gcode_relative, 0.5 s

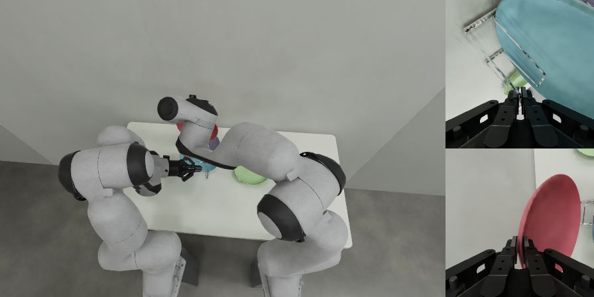R 545 116 364, 61 -11 -79, -78 13 -62, 7. L 407 122 98, 22 -87 -45, 78 -12 61, 3. Camera -115 -35 1181, 51 3 -86, 3 -100 -2

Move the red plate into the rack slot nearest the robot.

T1 G91 G1 X-19.7 Y1.8 Z-87.2 A0.0 B0.2 C0.0 S0.5
T2 G91 G1 X0.0 Y0.0 Z0.0 A0.0 B0.0 C0.0 S0.1
